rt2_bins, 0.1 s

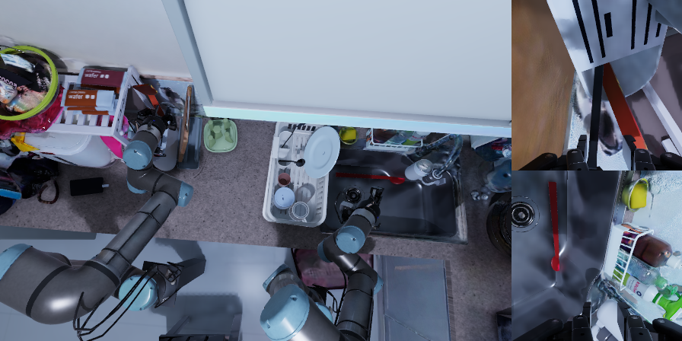R 465 -501 412, 64 -51 -57, 73 16 67, 31. L 651 348 474, 77 12 -62, 8 95 29, 41. Camera 231 -67 1472, 23 3 -97, 14 -99 0

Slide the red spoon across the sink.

0 128 128 128 128 128 128 165 117 126 135 128 128 128 136
